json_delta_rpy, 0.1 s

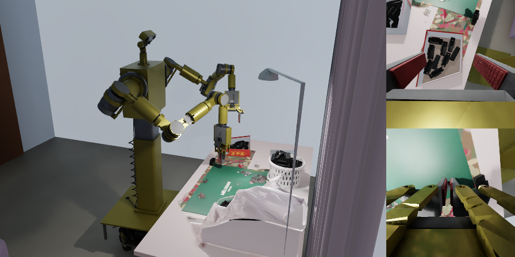R 515 -202 55, 0 0 -100, -84 54 0, 6. L 521 125 165, 11 -48 -87, -98 -22 0, 83. Base. Camera 787 -1915 872, -23 91 -34, 97 25 0

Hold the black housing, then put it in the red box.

{"right": {"position": {"x": -18.4, "y": 15.3, "z": 7.0}, "rotation": {"roll": 0.0, "pitch": 0.0, "yaw": 8.7}, "grip": 0.04}}
